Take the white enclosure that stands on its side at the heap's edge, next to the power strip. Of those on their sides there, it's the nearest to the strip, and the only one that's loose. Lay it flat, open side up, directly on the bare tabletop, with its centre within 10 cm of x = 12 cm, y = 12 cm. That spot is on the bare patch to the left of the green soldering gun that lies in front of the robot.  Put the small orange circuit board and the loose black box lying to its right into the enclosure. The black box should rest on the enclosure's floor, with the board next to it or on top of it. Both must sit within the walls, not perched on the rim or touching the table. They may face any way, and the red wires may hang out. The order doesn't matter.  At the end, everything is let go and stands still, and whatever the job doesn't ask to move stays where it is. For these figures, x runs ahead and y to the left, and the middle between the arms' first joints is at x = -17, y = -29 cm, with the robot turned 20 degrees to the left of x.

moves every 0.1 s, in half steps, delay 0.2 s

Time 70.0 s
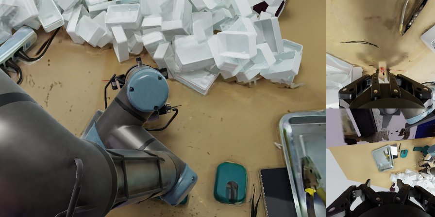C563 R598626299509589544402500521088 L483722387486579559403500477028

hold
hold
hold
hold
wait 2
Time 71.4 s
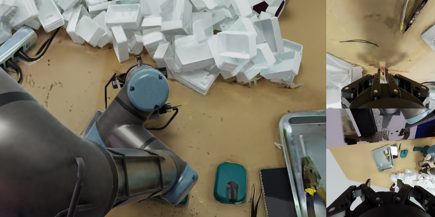C563 R598626299509589544402500521088 L483722388486579559403500477015

L502500500500500500485
L502500500500500500485
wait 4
L502474479500504500490
L506446460500510500490
L499430449500522500490
L494422446500536500490
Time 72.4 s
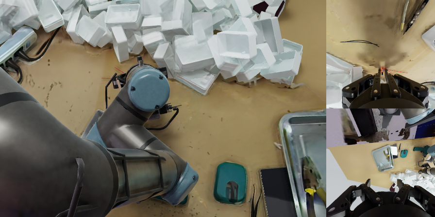C563 R598626299509589544402500521088 L483721387486579559403500478015

L486424448500546500490
L481426451500552500490
L480444464500540500490
L484462475500528500490
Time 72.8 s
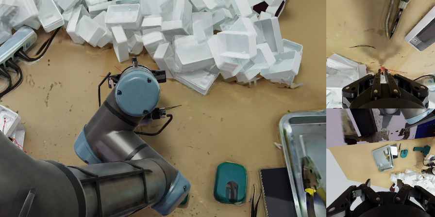C563 R598626299509589544402500521088 L483713381494579561401500490015

L491478486502516500490
L494488493502508500490
L495494497
L496496499
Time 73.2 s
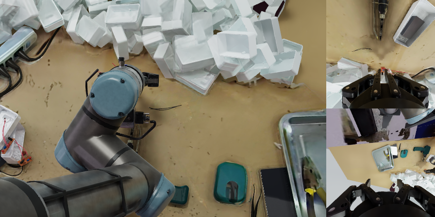C563 R598626299509589544402500521088 L481707378502579561400500503015

L496498499
L496498499
hold
hold
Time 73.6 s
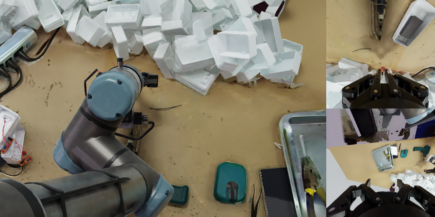C563 R598626299509589544402500521088 L481707377503579561400500505015

hold
L487504488498504500490
L464514457496518501490
L432526415494534501490
L406534369496550499490
L392532335498562498490
L396524326502562500490
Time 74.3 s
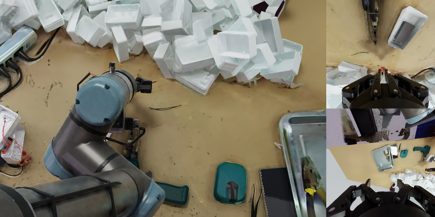C563 R598626299509589544402500521088 L476709371508580559401500513015

L418516348504554499490
L445508391504538499490
L469504433504524499490
L484502465502512500490
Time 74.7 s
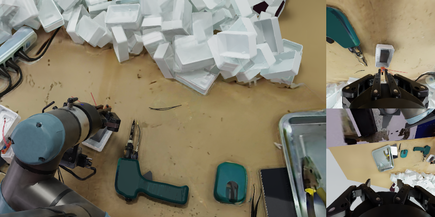C563 R598626299509589544402500521088 L465712354521580556406500535015

L492500483
L496500493
hold
hold
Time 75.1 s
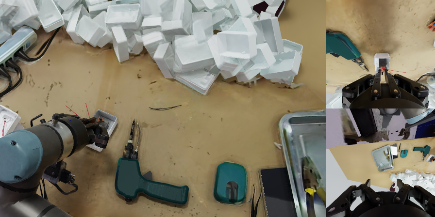C563 R598626299509589544402500521088 L462712348525579556409500542015

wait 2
L502504500
L502506500
L502508500
L502510500
L502510500
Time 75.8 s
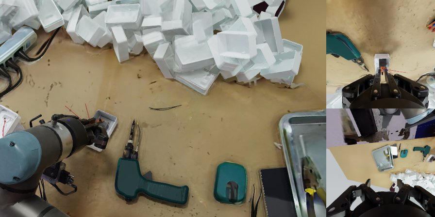C563 R598626299509589544402500521088 L462712348525579556409500542015

L500510500
L500510500
L500510500
L500510500500502500490
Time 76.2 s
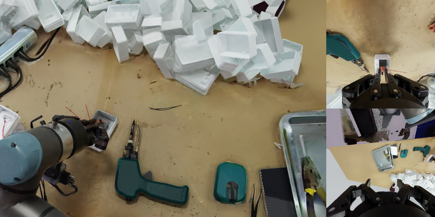C563 R598626299509589544402500521088 L462713348526579556409500542015

L502510500
L502510500
L502510500
L500510500
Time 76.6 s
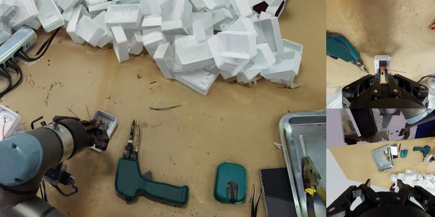C563 R598626299509589544402500521088 L462714348526579556409500542015

L500510500
L500508500
L500506500
L500504500
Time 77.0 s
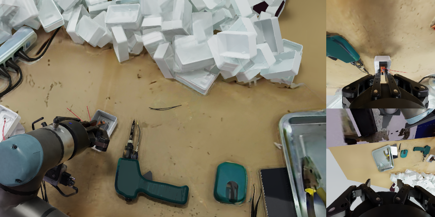C563 R598626299509589544402500521088 L462715348526579555410500543015

hold
hold
hold
L500500500500500500514
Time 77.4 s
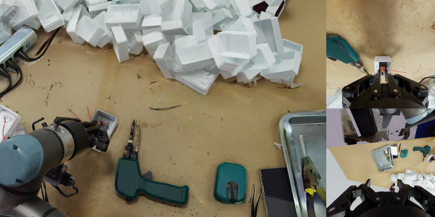C563 R598626299509589544402500521088 L462716348526579555410500543015

L500500500500500500505
L500500500500500500506
L500500500500500500505
hold
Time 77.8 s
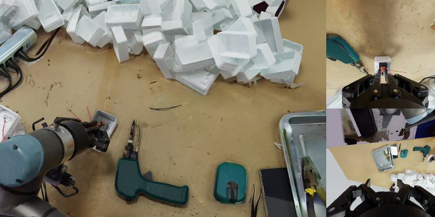C563 R598626299509589544402500521088 L462716348526579555410500543016

hold
hold
hold
hold
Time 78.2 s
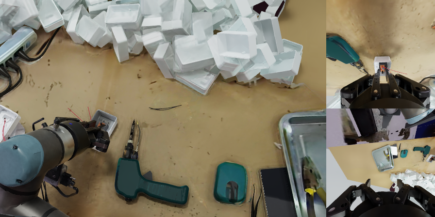C563 R598626299509589544402500521088 L462716348526579555410500543020

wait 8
L500480500500500500540
L500460500500500500540
L500430502500500500540
L500404502500500500540
L500380502500500500530
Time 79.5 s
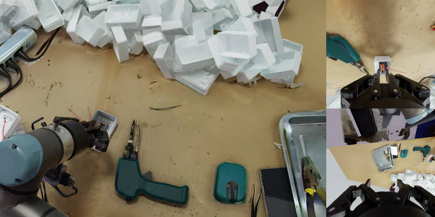C563 R598626299509589544402500521088 L462713347526579555410500543030

L500362502500500500516
L500388500
L500418500
L500452500
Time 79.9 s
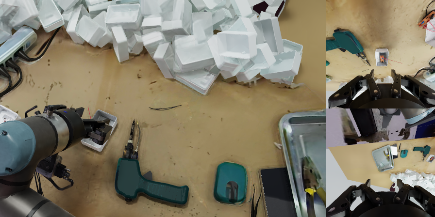C563 R598626299509589544402500521088 L462701348526580555410500543060

L500474500
L502486502
L502492502
L502494502
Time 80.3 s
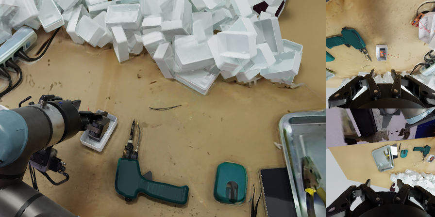C563 R598626299509589544402500521088 L462694347526580555410500543060

L502496502
hold
hold
hold
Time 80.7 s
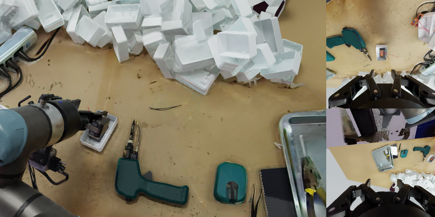C563 R598626299509589544402500521088 L462694347526580555410500543060

hold
hold
hold
hold
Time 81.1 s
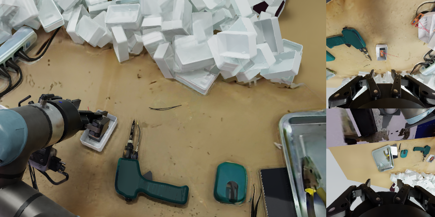C563 R598626299509589544402500521088 L462694347526580555410500543060

hold
hold
hold
hold
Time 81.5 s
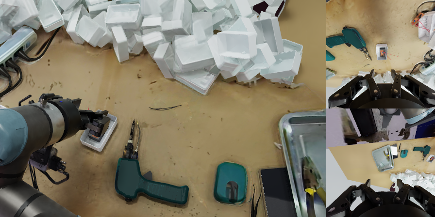C563 R598626299509589544402500521088 L462693348526579555410500543060

hold
hold
hold
hold
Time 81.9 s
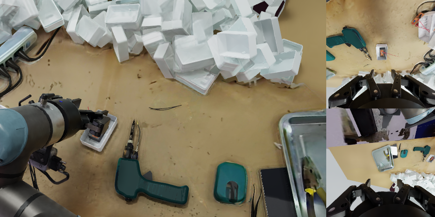C563 R598626299509589544402500521088 L462693348526579555410500543060

done
